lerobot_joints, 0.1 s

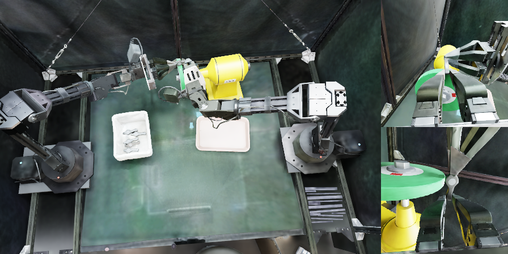R joints -12 13 9 -85 63 11, 297 -26 242, 94 20 -27, 23 22 95, 11. L joints 44 7 31 -134 46 130, 291 27 241, 23 -97 -4, -93 -23 29, 8. Camera -221 -6 1044, 32 -1 -95, -7 -100 -1
{"right_j1.pos": -11.6, "right_j2.pos": 13.3, "right_j3.pos": 8.5, "right_j4.pos": -85.2, "right_j5.pos": 62.6, "right_j6.pos": 11.4, "right_grip.pos": 19, "left_j1.pos": 44.2, "left_j2.pos": 7.4, "left_j3.pos": 31.3, "left_j4.pos": -134.0, "left_j5.pos": 46.4, "left_j6.pos": 129.6, "left_grip.pos": 13}

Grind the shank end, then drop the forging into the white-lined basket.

{"right_j1.pos": -11.6, "right_j2.pos": 13.5, "right_j3.pos": 8.5, "right_j4.pos": -84.8, "right_j5.pos": 62.6, "right_j6.pos": 10.7, "right_grip.pos": 0, "left_j1.pos": 44.0, "left_j2.pos": 7.1, "left_j3.pos": 31.3, "left_j4.pos": -133.4, "left_j5.pos": 46.0, "left_j6.pos": 128.7, "left_grip.pos": 0}
